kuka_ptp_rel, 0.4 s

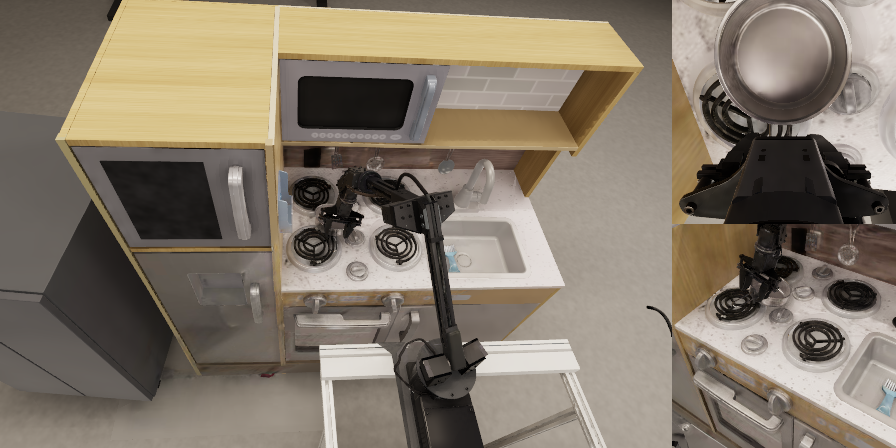R joints 16 45 -11 16 66 12, 364 142 134, -22 20 -95, -10 -98 -18, 36. Camera -194 257 940, 58 -11 -81, -9 -99 8

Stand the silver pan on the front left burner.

PTP_REL {A1 0.39, A2 1.52, A3 0.42, A4 0.40, A5 -1.82, A6 0.61}
GRIP(0.0)
